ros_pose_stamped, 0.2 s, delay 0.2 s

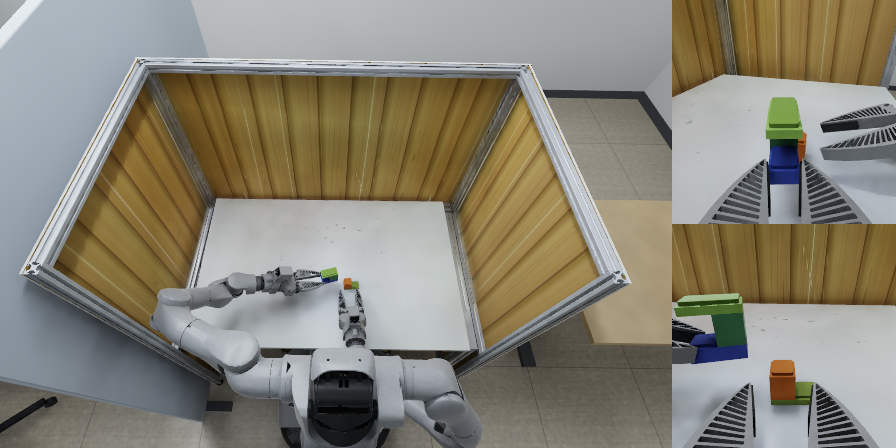R 397 -43 56, 92 7 -38, 7 -100 0, 57. L 443 73 86, 24 -89 -38, -97 -26 0, 30. Camera -135 21 1416, 53 -1 -85, 1 -100 1
right_pose: {position: {x: 0.3971, y: -0.0425, z: 0.0556}, orientation: {x: -0.830, y: -0.028, z: -0.556, w: 0.021}}
right_gripper: {position: 0.0573}
left_pose: {position: {x: 0.4425, y: 0.0729, z: 0.0865}, orientation: {x: 0.661, y: -0.505, z: 0.441, w: 0.338}}
left_gripper: {position: 0.0300}

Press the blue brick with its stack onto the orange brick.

right_pose: {position: {x: 0.3971, y: -0.0425, z: 0.0555}, orientation: {x: -0.830, y: -0.029, z: -0.556, w: 0.021}}
right_gripper: {position: 0.0581}
left_pose: {position: {x: 0.4461, y: 0.0217, z: 0.0892}, orientation: {x: 0.630, y: -0.540, z: 0.425, w: 0.362}}
left_gripper: {position: 0.0000}
